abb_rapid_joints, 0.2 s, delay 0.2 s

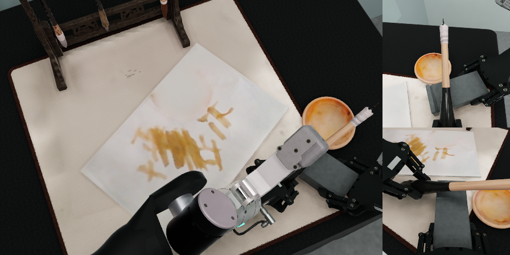R joints 13 87 -82 -119 51 -22 -20, 281 -243 29, 69 44 -57, 54 -84 1, 58. L joints -51 21 91 -101 -54 39 8, 309 -155 55, 20 -70 -69, -96 -26 -1, 29. Camera 168 66 812, 35 -13 -93, -34 -94 0
T_ROB_R: MoveAbsJ [13.0,87.0,-82.4,-118.9,50.7,-21.9,-19.7], vmax, fine, tool0;
T_ROB_R: g_MoveTo 57.6;
T_ROB_L: MoveAbsJ [-51.4,20.6,90.7,-100.7,-54.4,39.3,8.5], vmax, fine, tool0;
T_ROB_L: g_MoveTo 29.0;

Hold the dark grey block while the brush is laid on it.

T_ROB_R: g_MoveTo 16.5;
T_ROB_L: MoveAbsJ [-50.9,20.3,91.8,-99.1,-53.4,37.6,7.6], vmax, fine, tool0;
T_ROB_L: g_MoveTo 0.0;
